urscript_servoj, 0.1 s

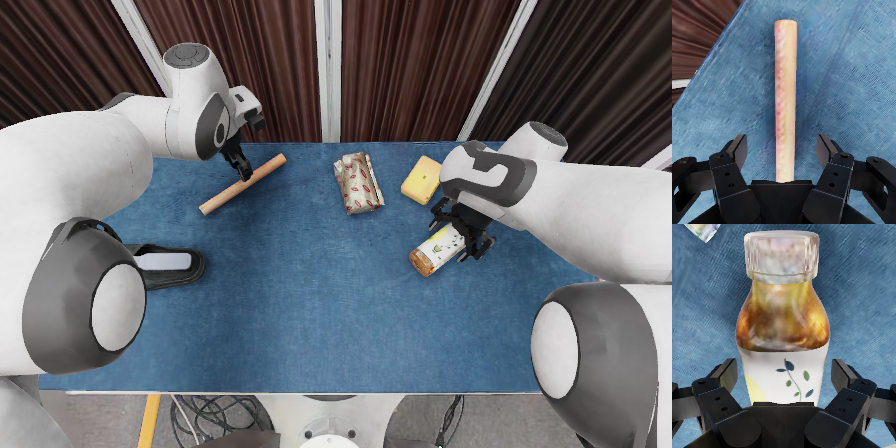R joints -3 31 0 -116 21 129 -14, 528 -231 37, -25 28 -93, -76 -65 0, 82. L joints 6 36 -7 -100 6 135 0, 668 254 89, 0 0 -100, -74 -67 0, 62. Camera 199 -8 883, 39 3 -92, 6 -100 -1
servoj([-0.0489, 0.5460, -0.0048, -2.0245, 0.3625, 2.2598, -0.2492]) # right
rq_move(9) # right
servoj([0.1106, 0.6297, -0.1187, -1.7393, 0.1014, 2.3636, -0.0032]) # left
rq_move(69) # left

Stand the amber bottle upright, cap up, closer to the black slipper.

rq_move(21) # right
servoj([0.1106, 0.6297, -0.1187, -1.7393, 0.1012, 2.3636, 0.0007]) # left
rq_move(68) # left
